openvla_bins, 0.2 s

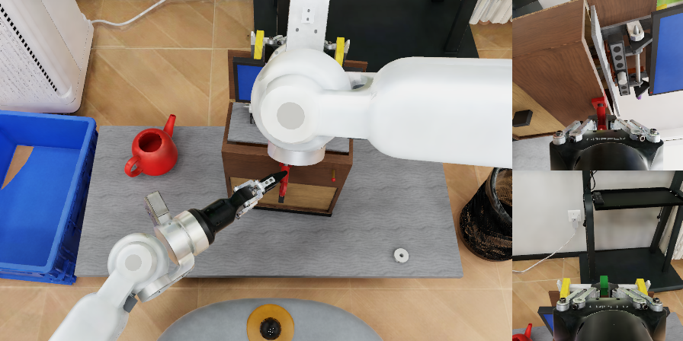R 67 -198 699, 10 -45 89, 99 10 -6, 12. L 46 9 858, 78 -48 41, 25 -37 -90, 14. Camera 1233, 0 -43 -90

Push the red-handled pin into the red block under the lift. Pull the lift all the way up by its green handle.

128 128 128 128 128 128 0 129 124 129 128 128 128 0
